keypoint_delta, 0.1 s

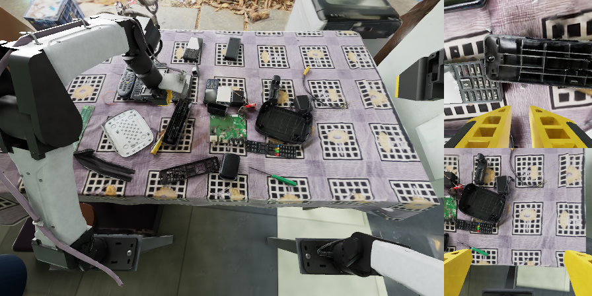R 356 233 216, 1 89 46, 100 0 -2, 94. L -181 488 405, 20 98 4, -18 8 -98, 16. Camera 542, 0 91 42, 100 0 0

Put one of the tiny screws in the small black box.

R500500500495500500504500500 L498524502496500495494504486
